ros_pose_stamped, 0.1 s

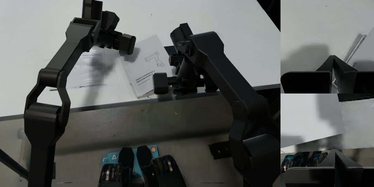R 431 -79 17, 15 5 -99, 17 -99 -2, 0. L 631 138 38, 65 -42 -63, -43 -89 14, 0. Camera -13 18 622, 58 4 -81, 9 -100 2
right_pose: {position: {x: 0.4308, y: -0.0789, z: 0.0165}, orientation: {x: -0.993, y: -0.082, z: -0.079, w: 0.018}}
right_gripper: {position: 0.0000}
left_pose: {position: {x: 0.6306, y: 0.1383, z: 0.0382}, orientation: {x: 0.887, y: -0.171, z: 0.398, w: 0.158}}
left_gripper: {position: 0.0000}

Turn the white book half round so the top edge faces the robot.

right_pose: {position: {x: 0.4308, y: -0.0777, z: 0.0179}, orientation: {x: -0.993, y: -0.091, z: -0.080, w: 0.015}}
left_pose: {position: {x: 0.6351, y: 0.1371, z: 0.0394}, orientation: {x: 0.884, y: -0.179, z: 0.402, w: 0.160}}
